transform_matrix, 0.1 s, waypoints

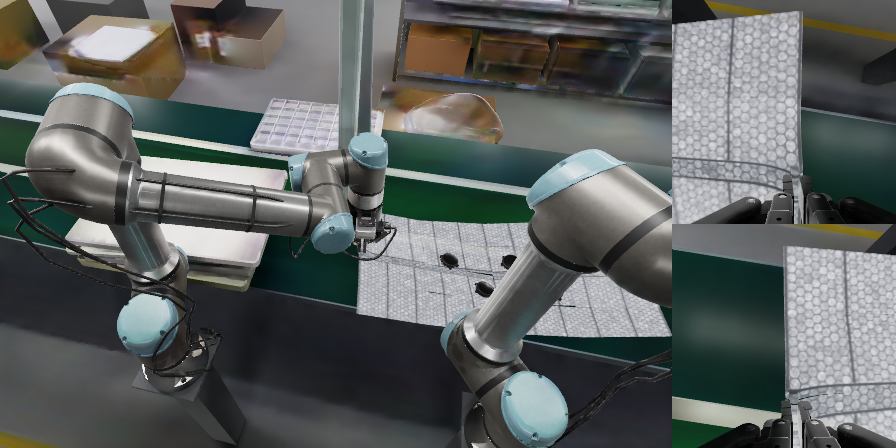R 427 -709 178, 0 0 -100, -16 99 1, 8. L 315 -13 182, 0 0 -100, -16 99 0, 8. Camera -295 -83 978, 64 14 -76, 22 -98 0
right matrix: -0.988 -0.157 -0.002 0.427 -0.157 0.988 0.005 -0.709 0.001 0.005 -1.000 0.178; gripper: 0.008
left matrix: -0.986 -0.165 0.004 0.315 -0.165 0.986 -0.001 -0.013 -0.004 -0.002 -1.000 0.182; gripper: 0.008

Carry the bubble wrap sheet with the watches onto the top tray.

right matrix: -0.981 -0.192 -0.001 0.443 -0.192 0.981 -0.001 -0.644 0.002 -0.001 -1.000 0.228; gripper: 0.000
left matrix: -0.981 -0.195 0.004 0.281 -0.195 0.981 -0.001 0.051 -0.003 -0.001 -1.000 0.232; gripper: 0.000
